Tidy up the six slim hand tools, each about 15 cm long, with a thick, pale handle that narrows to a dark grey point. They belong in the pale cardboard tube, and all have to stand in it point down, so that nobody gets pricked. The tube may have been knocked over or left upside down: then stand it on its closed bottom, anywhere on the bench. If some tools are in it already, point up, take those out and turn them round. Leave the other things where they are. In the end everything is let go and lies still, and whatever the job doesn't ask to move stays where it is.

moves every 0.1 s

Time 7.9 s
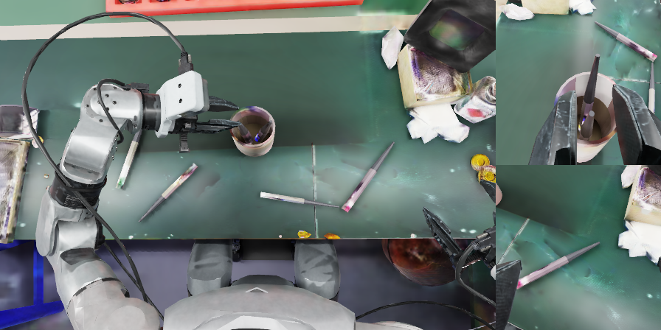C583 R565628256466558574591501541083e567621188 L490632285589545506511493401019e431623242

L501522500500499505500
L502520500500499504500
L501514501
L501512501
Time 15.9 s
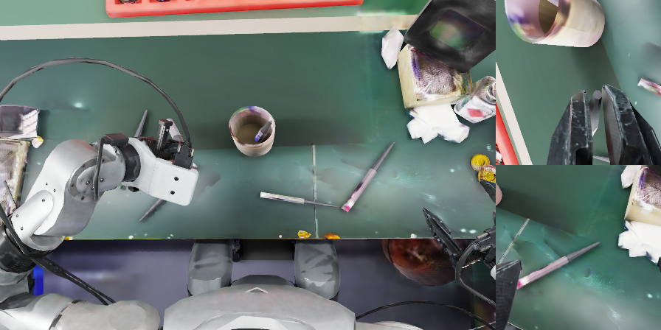C583 R565628256466558574591501541083e567621188 L471637273549584524468543416007e417605227

L494506503
L494504503
L495503503
L495503503
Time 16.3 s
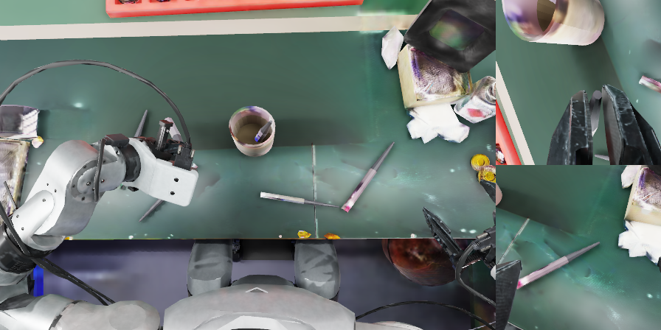C583 R565628256466558574591501541083e567621188 L470637273548584525467544416007e417605227

L495503503
L496503502
L497502502
L498502501
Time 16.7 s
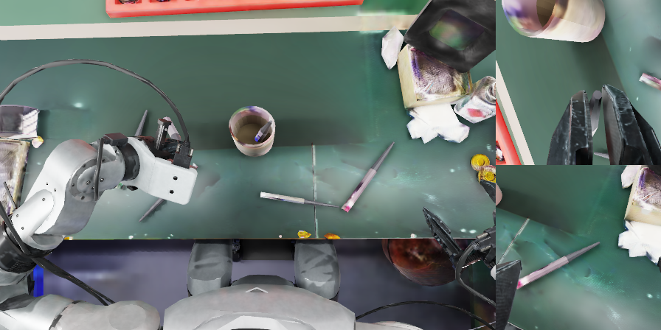C583 R565628256466558574591501541083e567621188 L470638273548584526468544416007e417606227

L498501501
hold
hold
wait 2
L494511501504505506500
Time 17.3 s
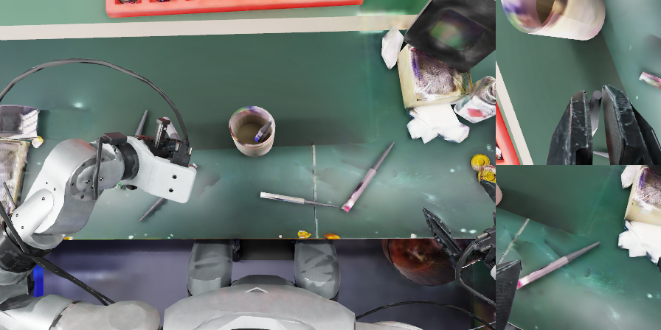C583 R565628256466558574591501541083e567621188 L469638274547584526468544416007e417606226

L488523502507510512500
L485530504509513516500
L486530505510514516500
L487529506509515516500
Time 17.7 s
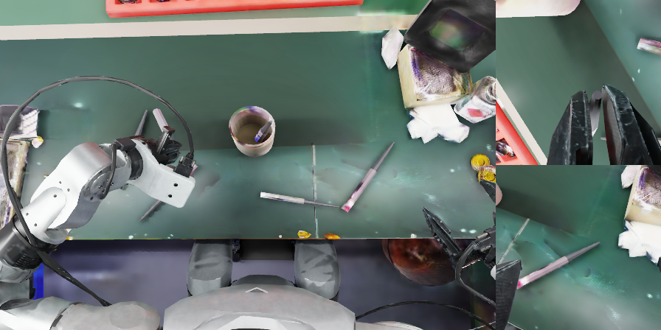C583 R565628256466558574591501541083e567621188 L463648275536589530449545427007e417607226

L487529506509515517500
L489528507508515517500
L489526508508514517500
L490524509507514518500
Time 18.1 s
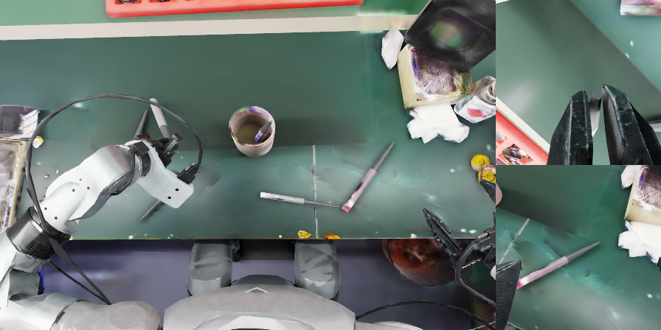C583 R565628256466558574591501541083e567621188 L459658278523591534429539442007e418611227

L490523509507514518500
L492522508507514518500
L492521507507513518500
L494519508507513519500
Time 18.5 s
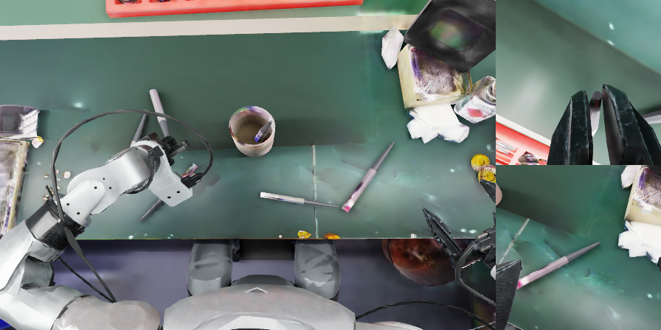C583 R565628256466558574591501541083e567621188 L456666281509592539413526457007e420614230

L495516508506512518500
L496510505504509513500
L497508503504508512500
L498507503504507512500
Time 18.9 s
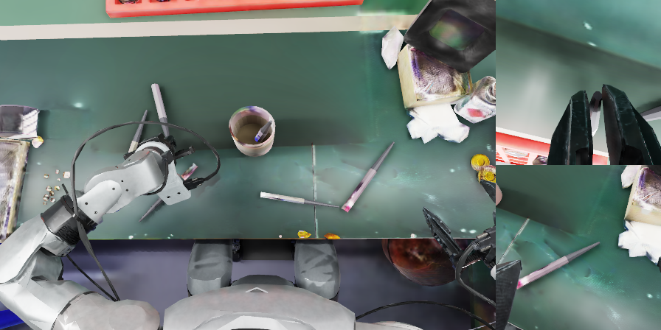C583 R565628256466558574591501541083e567621188 L454670283498590544406513468007e421617232

L500507504504508512500
L500504503503505508500
L501504502502504506500
L501505502502504505500
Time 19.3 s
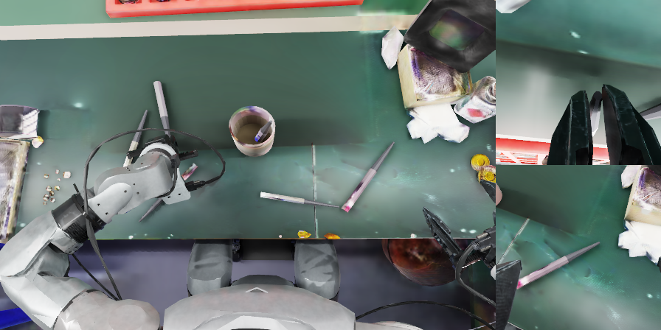C583 R565628256466558574591501541083e567621188 L453673284491588547403504474007e423619233

L502507503502505506500
L502505503502504505500
L502502501501503503500
L503500500
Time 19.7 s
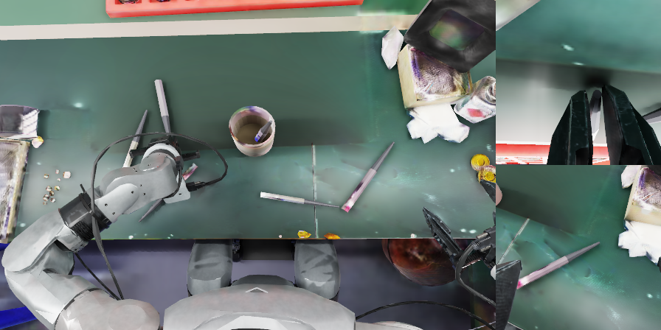C583 R565628256466558574591501541083e567621188 L453674284488587549403499477007e424620234

L503499500
L503499500
L504499501
L503499501
L503499500
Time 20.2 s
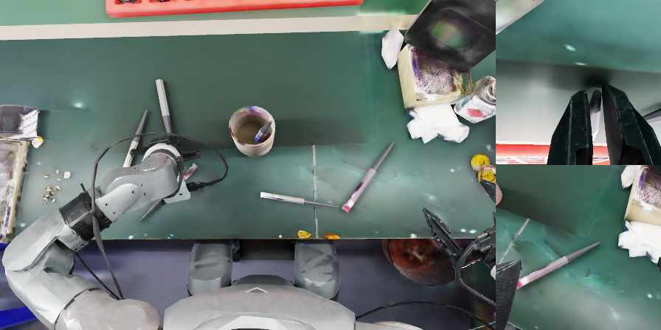C583 R565628256466558574591501541083e567621188 L453674284488587549402499478007e424620234

hold
hold
hold
hold
hold
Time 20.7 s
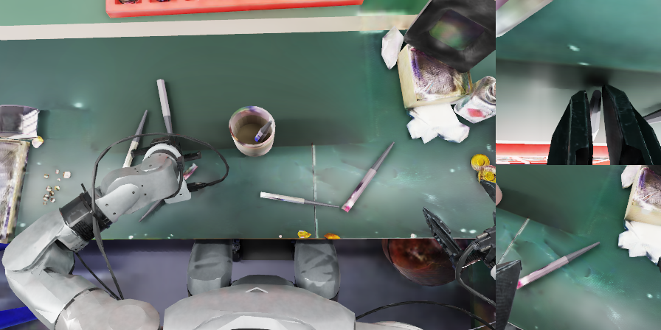C583 R565628256466558574591501541083e567621188 L454674284489587549402500479007e424620234

L500500501501500500518
L500500500500500500518
L500500500500500500510
hold
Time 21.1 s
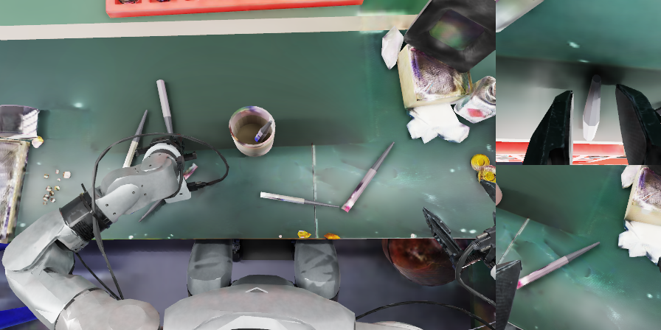C583 R565628256466558574591501541083e567621188 L453674284489586549402500479023e423619234

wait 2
L500488499500500500505
L500475500500500500505
L502472499495497493496
L503477499491495486495
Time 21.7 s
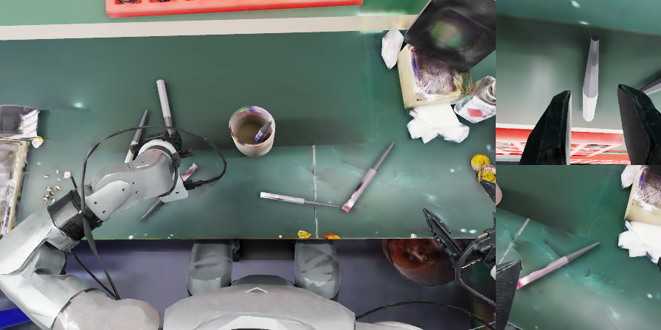C583 R565628256466558574591501541083e567621188 L454667284491588547403502478024e422616234

L504482497488493482500
L504482497487492481500
L506480497487491480500
L507479497487491480500
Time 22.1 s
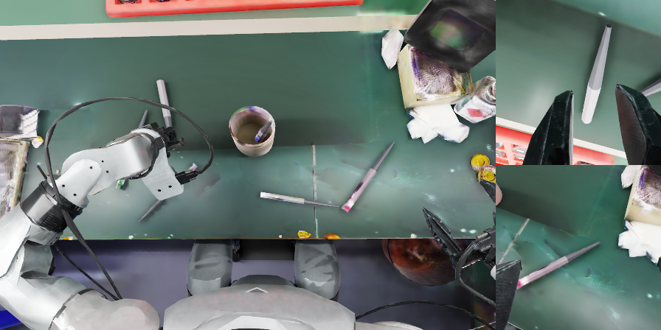C583 R565628256466558574591501541083e567621188 L455660283506594532407518468023e421611235

L508478497488490479500
L509477498488490480500
L510476498489489480500
L511475499489489480500
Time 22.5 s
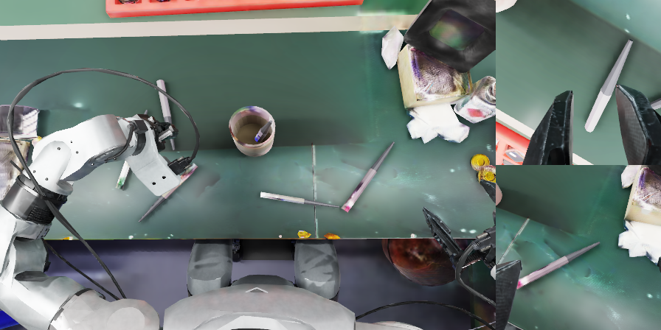C583 R565628256466558574591501541083e567621188 L459653282525595520417531454023e421608235

L513475499489488480500
L514475500489488481500
L515475501489487481500
L516475501489487481500
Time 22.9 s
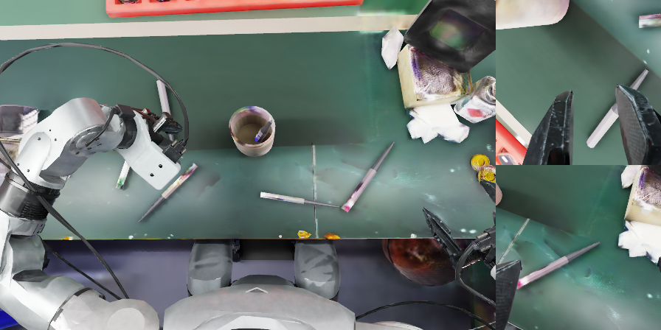C583 R565628256466558574591501541083e567621188 L464646281542590511432539438023e421607236

L519476502488486481500
L520476503488486482500
L521478503488486483500
L522479503488486483500
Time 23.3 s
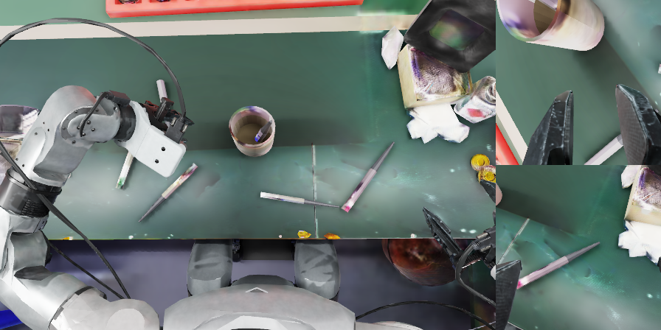C583 R565628256466558574591501541083e567621188 L471640281557582506450540423023e421607237

L523481504487486484500
L524482505486486484500
L524485505486486484500
L524487506485486485500e505499508
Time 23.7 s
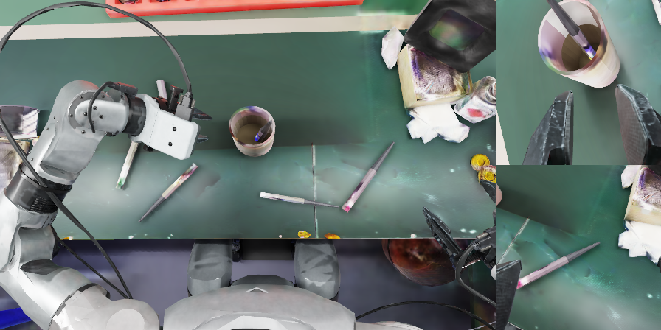C583 R565628256466558574591501541083e567621188 L479635281570572502470532410023e423608240

L525489507485486486500e506500510
L525494506483487487500
L523499504483488488500
L520499505485490489500
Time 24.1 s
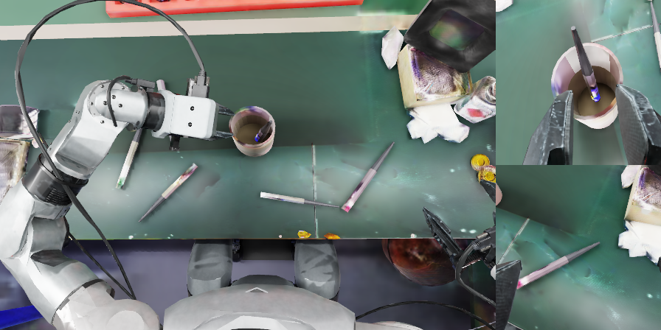C583 R565628256466558574591501541083e567621188 L488634282578563500485518403023e426609243

L514499506488492492500
L511500505491494494500
L508501505493495495500
L507501504494496495500
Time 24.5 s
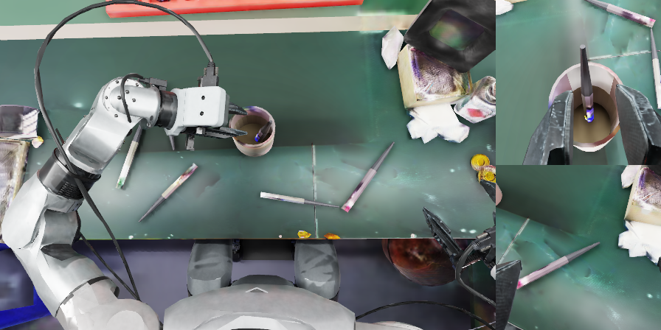C583 R565628256466558574591501541083e567621188 L493635283583556498493506400023e428612245

L506501504494496496500
L506501503494496496500
L507501503494496496500
L505500503496497496500
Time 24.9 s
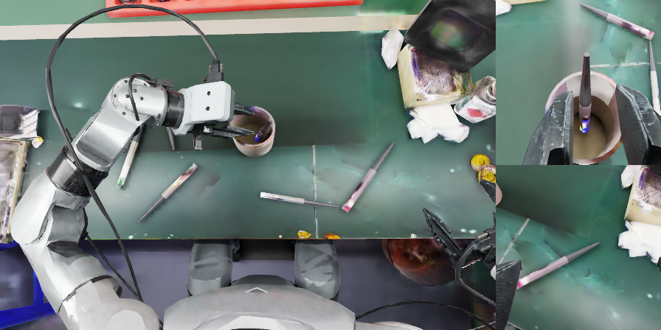C583 R565628256466558574591501541083e567621188 L495636283585553497496499400023e430613246

L502499503498498498500
L500499502
L500498502
L500497502
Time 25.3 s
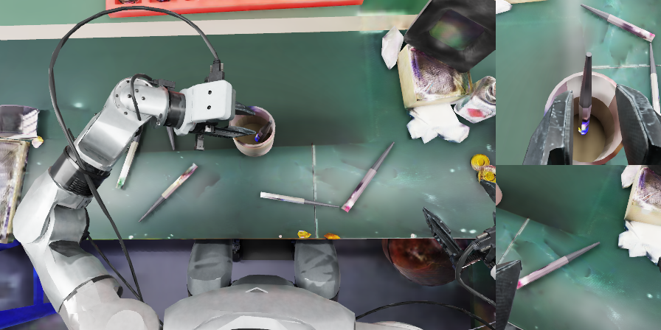C583 R565628256466558574591501541083e567621188 L496637283585553497497498400023e430614246

L500497502
L501497502
L500497502
L500497502
L500497501
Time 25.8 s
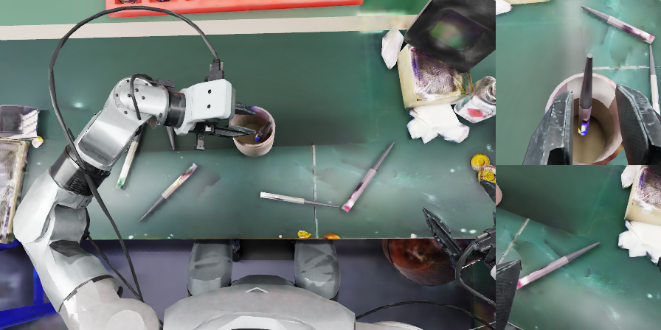C583 R565628256466558574591501541083e567621188 L496637284585552497498498400023e430614247

L500498501
hold
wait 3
L508508501500500499500
L516516502501500498500
